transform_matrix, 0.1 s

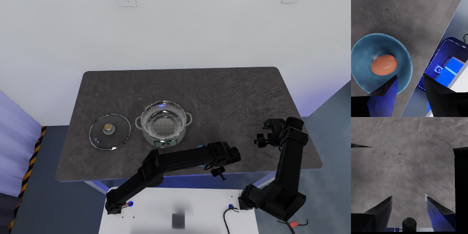R 250 -405 161, 41 2 -91, 4 -100 0, 54. L 165 -150 84, 21 -6 -97, -88 -46 -16, 38. Camera -122 46 986, 53 -3 -85, -3 -100 2
right matrix: 0.909 0.039 0.414 0.250 0.034 -0.999 0.020 -0.405 0.415 -0.004 -0.910 0.161; gripper: 0.054
left matrix: 0.434 -0.875 0.214 0.165 -0.888 -0.455 -0.063 -0.150 0.153 -0.163 -0.975 0.084; gripper: 0.038

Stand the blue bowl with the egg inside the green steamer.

right matrix: 0.909 0.039 0.415 0.250 0.034 -0.999 0.019 -0.405 0.416 -0.003 -0.909 0.162
left matrix: 0.433 -0.875 0.216 0.169 -0.887 -0.457 -0.071 -0.152 0.161 -0.160 -0.974 0.068; gripper: 0.037
